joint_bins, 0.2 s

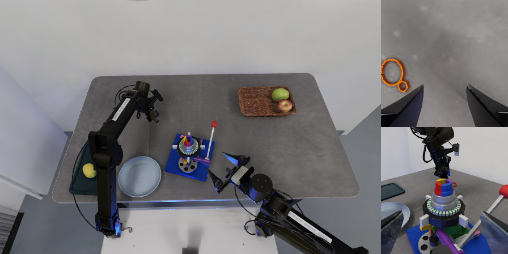R joints 48 23 20 -2 4 -1, 193 -115 240, 71 70 -12, 70 -71 -1, 83. L joints -13 127 116 -52 0 43, 526 178 114, 41 -12 -91, -77 -57 -27, 46. Camera -121 -34 986, 53 2 -85, -1 -100 -3

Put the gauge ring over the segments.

128 128 128 128 128 128 252 135 133 129 135 129 105 136
